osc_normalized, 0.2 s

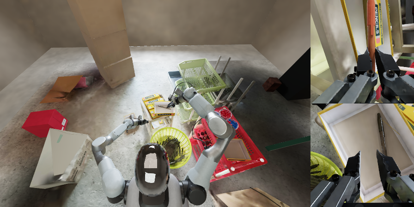R 650 -119 659, 25 50 -83, 90 -44 1, 22. L 669 69 344, 40 -72 -57, 5 -61 79, 8. Camera -51 -17 1556, 63 2 -77, 0 -100 -2

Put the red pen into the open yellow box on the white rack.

[-0.037, -0.003, -0.004, 0.006, -0.007, -0.019, 0.53, 0.027, -0.062, -0.015, -0.019, 0.089, 0.048, 1.00]
